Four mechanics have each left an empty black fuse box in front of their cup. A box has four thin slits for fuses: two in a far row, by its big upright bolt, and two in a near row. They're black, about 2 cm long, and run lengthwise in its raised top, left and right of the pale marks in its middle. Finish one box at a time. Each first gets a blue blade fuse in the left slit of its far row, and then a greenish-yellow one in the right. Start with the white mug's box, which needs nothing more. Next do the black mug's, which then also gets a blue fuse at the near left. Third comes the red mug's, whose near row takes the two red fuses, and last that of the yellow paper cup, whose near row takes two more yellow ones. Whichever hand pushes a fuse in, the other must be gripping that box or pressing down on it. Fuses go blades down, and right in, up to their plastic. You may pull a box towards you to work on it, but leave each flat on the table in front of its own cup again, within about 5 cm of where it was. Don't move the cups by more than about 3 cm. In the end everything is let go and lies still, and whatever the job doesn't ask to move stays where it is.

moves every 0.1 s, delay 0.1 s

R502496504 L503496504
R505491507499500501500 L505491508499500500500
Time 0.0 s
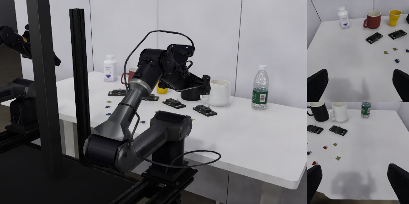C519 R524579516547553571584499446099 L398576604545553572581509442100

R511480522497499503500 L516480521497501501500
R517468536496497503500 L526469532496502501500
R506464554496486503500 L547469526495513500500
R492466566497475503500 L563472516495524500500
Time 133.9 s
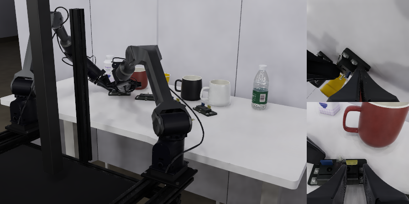C519 R466619651501550586600497500023 L449622659573567485465555576000

R514469470497490493500
R525469456495482487500
R535470446493470480500
R539473442492462476500
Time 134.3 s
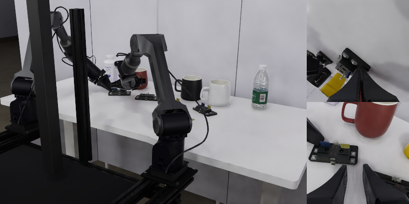C519 R474615638495558581598486516023 L449622659573567485465555576000

R539478441494456475500
R537482440496453476500
R532485443497454478500
R529486446497456480500
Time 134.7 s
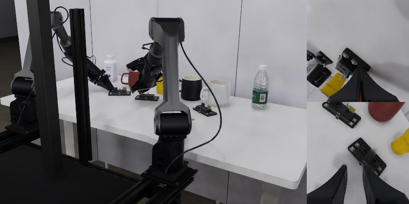C519 R489613619476570567572467561023 L449622659573567485465555576000

R525488453494462478500
R522491457491466476500
R522493460488471472500
R524492463487474469500
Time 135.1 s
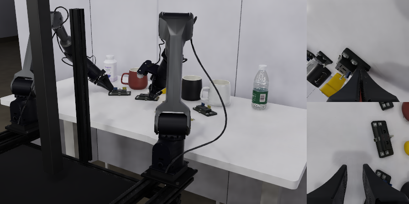C519 R496614604471584546531463587023 L449622659573567485465555576000

R528490464486478465504
R529491463485479461500
R531492461485481457500
R534492459485482453500
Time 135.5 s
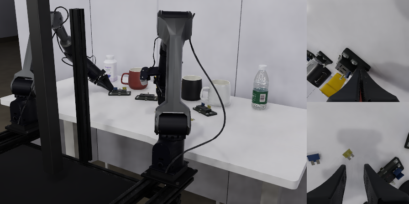C519 R505615591500597523494477597026 L449622659573567485465555576000

R535493461488486459500
R534495461489490466500
R526494470493495480500
R518492479497499489500
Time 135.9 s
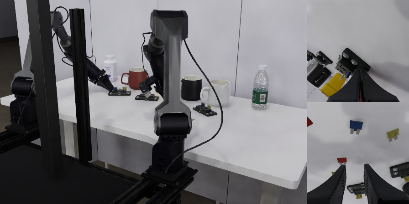C519 R515617579535593510474499597026 L449622659573567485465555576000

R512495490500501496500
R508499497
R507501500
R506502502503500499500
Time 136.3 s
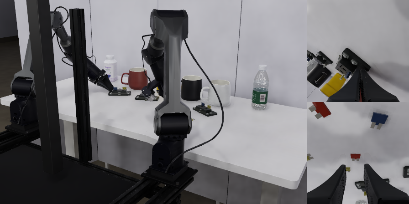C519 R517618576538592508474502597026 L449622659573567485465555576000

R504501502503500499500
R503499501
R502497501
R502496500
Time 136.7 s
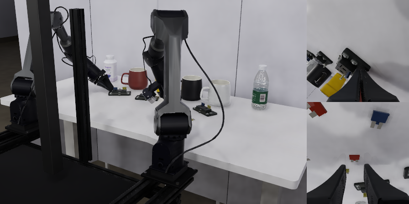C519 R518619577537592510473500596026 L449622659573567485465554576000

R502496500
R502496500
R502495500
R502495500
R502496500
R502496500
R501496500
R501496500
R501495500
R503502500
R504509500501501501500
R504511501
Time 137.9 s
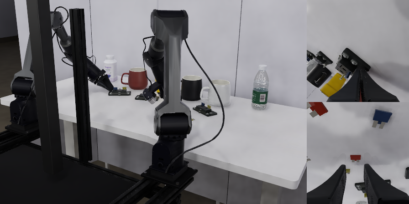C519 R518620576538592509474501597026 L449622659573567485465554576000

R502512501
R501509500500500500500
R500508498
R501502499
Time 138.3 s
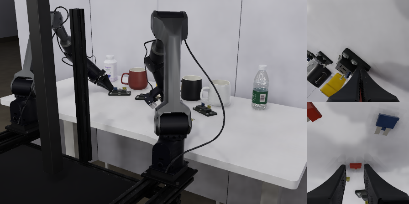C519 R518624577537592510474500597026 L449622659573567485465554576000

R501498501
R501498499
R501499499
R501499500
R501499501
R501498500
R501498500
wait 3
R500501499500500500493
R500503498499500500493
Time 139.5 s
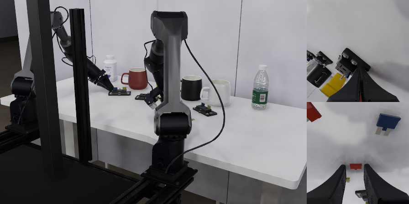C519 R519624577537592510474500597023 L449622659573567485465554576000

R500502499499500500476
R500501499500500500479
R499501500500500500484
R499501500500500500484
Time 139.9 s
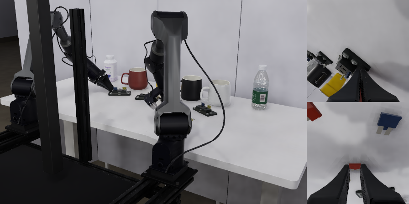C519 R519624577537592509474501597016 L449622659573567485465554576000

R500491500500500500484
R500482501
R496477499502499501490
R494474498505500503490
R485471500511505514490
R478471501515510524490
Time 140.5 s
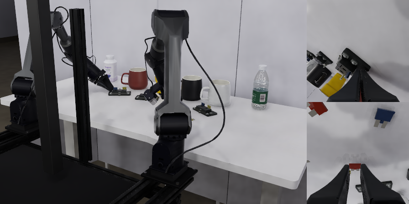C519 R518618576534593512475496597016 L449622659573567485465554576000

R473474505518514532490
R472478511519516534490
R472481515519517534490
R472483517519518533490
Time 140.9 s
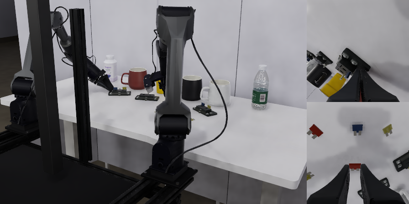C519 R510612578504597526499474597016 L449622659573567485465554576000

R473483519519518530490
R474483521519518528490
R474483524518520526490
R473483526517522524490
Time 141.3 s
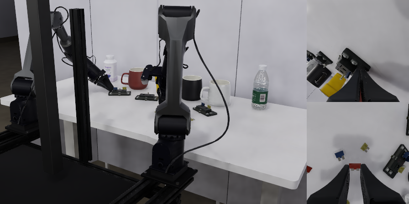C519 R502610583481588544529462588016 L449622659573567485465554576000

R469483533516527522490
R464484538515530521490
R461487543512532521490
R462491543510532522490
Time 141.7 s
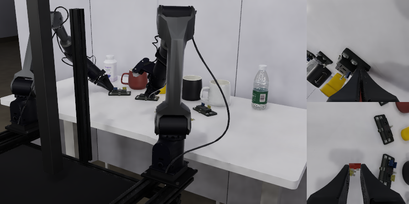C519 R491607594480575564562459567016 L449622659573567485465554576000

R461491548511531524490
R460489551513530524490
R460489553514528524490
R460490554514526522490
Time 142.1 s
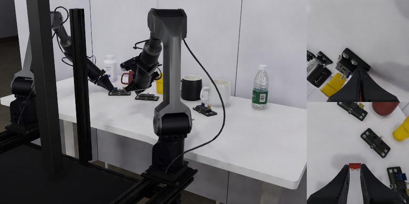C519 R479608609487564576588472538016 L449622659573567485465554576000

R462491553512525519490
R464493552511524517490
R467494549509521514490
R469495546508518511490
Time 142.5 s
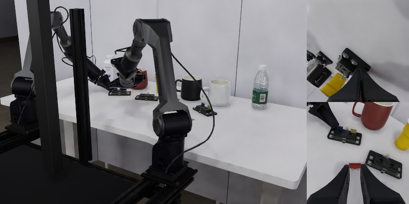C519 R467609627499553585599487510016 L449622659573567485465554576000

R470496544508513510490
R470497543508511509490
R474497537508506507490
R478495531507504506490
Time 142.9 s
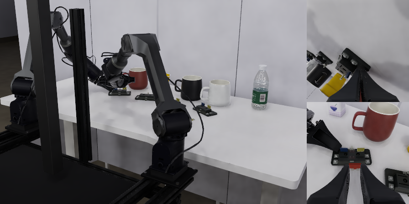C519 R459612641506547588600496496016 L449622659573567485465554576000

R483493521506501504490
R487492514505500503490
R491494509505498502490
R494496508506497501490
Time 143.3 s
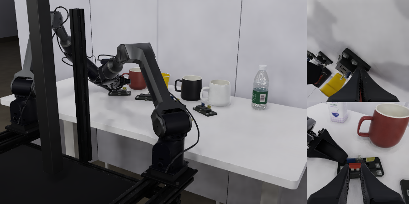C519 R456614647506544590600498495016 L449622659573567485465554576000

R495497508506496501490
R495498507505495502490
R496497505503496502490
R496495502502497501490
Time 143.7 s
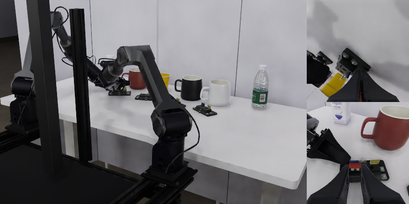C519 R455615649502540592600500498016 L449622659573567485465554576000

R496495500
R496495500
R495494500
R496494500
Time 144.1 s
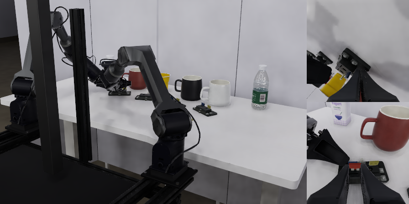C519 R456615649502540592600499498016 L449622659573567485465554576000

R496494500
R496494500
R496494500
R496495500
R496495500
R497495500
R497495500
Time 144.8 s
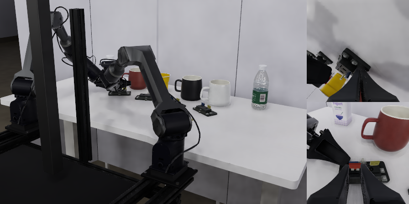C519 R455615649501540592600499499016 L449622659573567485465554577000

R497495500
R497495500
R498495500
R497495500
R498495500
R498495500
R498495500
R498495500
R498501500
R498507500500498501490
R499508500
R500510499
R501509499
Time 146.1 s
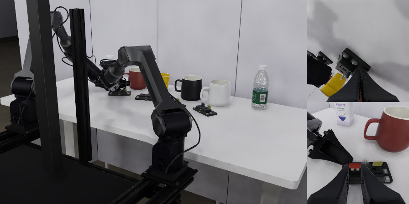C519 R454615649498539592600501501016 L449622659573567485465554577000

R502508499
R503507500
R503506500
R503506500
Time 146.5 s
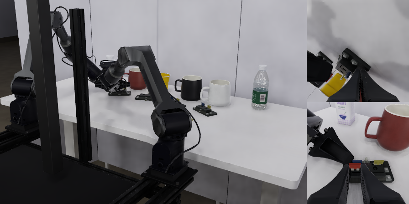C519 R454616649498539592600501502016 L449622659573567485465554577000

R503506500
R503506500
R502506500
R502506500
R502505500
R502503500
R502503500
R502503500
R502503500
R502503500
R502503500
R502503500
R501502500
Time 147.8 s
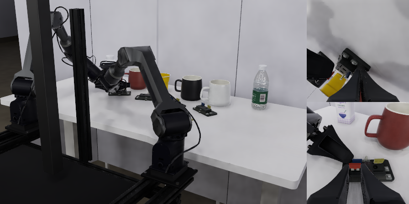C519 R454617649498540592600500502016 L449622659573567485465554577000

hold
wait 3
R501504500500501499490 L496510498498501503500
R502507501 L492520495497501505500
R502506501 L491525494497501507500
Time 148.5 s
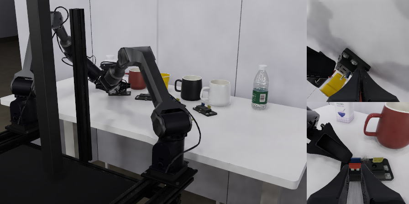C519 R454619649499541591600500501016 L449622659573567485465554577000

R502503501 L488530493496501508500
R501502502 L489528494497501507500
R501502503502501500490 L489527495497501507500
R501504502 L490527495497501507500
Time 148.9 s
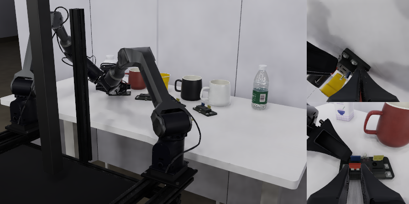C519 R455619649499540592600500501016 L449622659573567485465554577000

R501505502 L490526495497501507500
R501506501 L490526495498501507500
R501507501 L490526495498501507500
R501507500 L490526495498501507500
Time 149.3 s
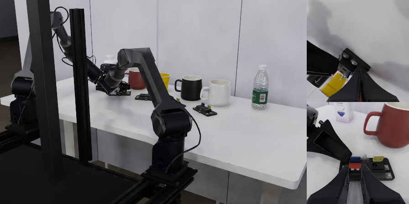C519 R455619649499538592600500501016 L449622659573567485465554576000

R501507500 L489526495498501507500
R501507500 L496510499499500503500
R501505500 L502493503501500499500
R500504500 L502496502
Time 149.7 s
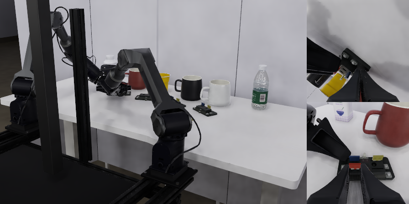C519 R455620650499538592600500501016 L449622659573567485466554576000

R500504500
R500504500
R500504500
R500504500
R500504500
R500504499
R500503499
R500503499
R500503499
R500503499
R500503499
R500503499
R500504499 L496510498499500503500
R499506499 L492520496498501505500
R499506499 L490525494497501507500
R499505499 L488530494497501508500
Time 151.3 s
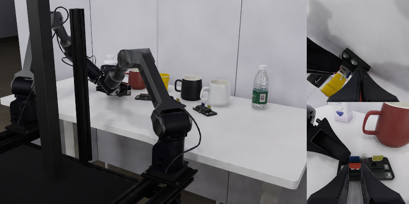C519 R455620650500538593600500500016 L449622659573567485466554576000

R499505499 L496512499499500503500
R500505499 L502494503501500499500
R499505499 L501496502
R499506499
R500505499
R499505499
R499505499
R500506499
R499505499
R499505499
R499505499
R500505499
R500505499
R499505499
R500505499
R499505499 L496511498499500503500
R500505499 L492522495498501506500
R499505499499499499514 L492520495498501505500
R499505499499499499507 L493518497498501505500
R499504498 L497508499500500503500
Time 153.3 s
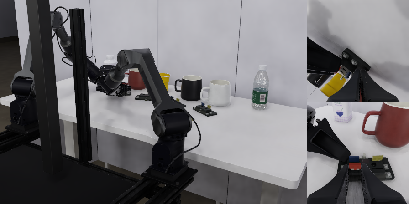C519 R455620650500537593600500500025 L449622659573567485466555576000

R498503498 L500499501500500500500
R499496496 L500492502
R499488494 L500485501500500500500
R499479492 L500477500
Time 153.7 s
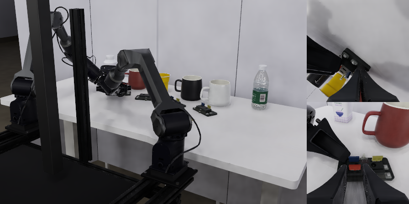C519 R455620650501538593600499500023 L449622659572567485465555576000

R498470491 L500468501
R500468487499498500500 L498463499505502499500
R503469484499498500500 L496460497509504497500
R513471467495493499500 L492457493523515498500
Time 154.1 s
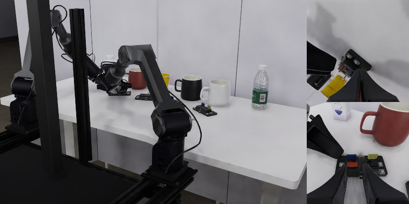C519 R457616646501542591600497501023 L447618658569571485464552578000

R523474452491487498500 L487457489534526501500
R531477438485481497500 L486458489542534503500
R538479433482478496500 L487461491545537504500
R539484429479476496500 L489465492544538505500
